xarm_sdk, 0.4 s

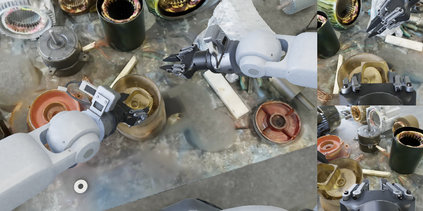R 521 -127 199, 53 53 -67, 71 -71 0, 25. L 442 -18 194, 35 -55 -76, -85 -53 0, 63. Camera 132 51 1000, 33 -14 -94, -38 -92 0
right.set_servo_cartesian([521.1, -127.2, 198.9, -179.7, -48.3, 44.8])
right.set_gripper_position(232)
left.set_servo_cartesian([442.4, -18.4, 193.8, -179.8, -40.4, -57.8])
left.set_gripper_position(596)

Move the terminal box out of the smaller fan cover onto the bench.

right.set_servo_cartesian([517.4, -114.9, 191.4, -179.7, -48.2, 44.9])
right.set_gripper_position(226)
left.set_servo_cartesian([343.9, 20.9, 177.6, -180.2, -39.8, -55.0])
left.set_gripper_position(412)
